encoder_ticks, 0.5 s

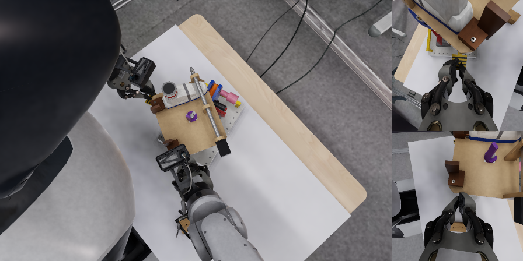R joints -25 -29 -24 -123 -51 6 13, 229 -44 185, 22 72 -66, 97 -23 7, 0. L joints 17 -26 37 -107 45 3 10, 278 165 149, 32 -67 -67, -92 -39 -6, 0. Camera 142 -192 1115, 17 20 -96, 76 -65 0
1758,1718,1777,647,1469,2116,2196,0,2245,1748,2472,829,2557,2083,2160,0

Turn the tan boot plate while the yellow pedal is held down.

1711,1648,1790,639,1452,2184,2242,0,2245,1748,2472,829,2557,2083,2160,0
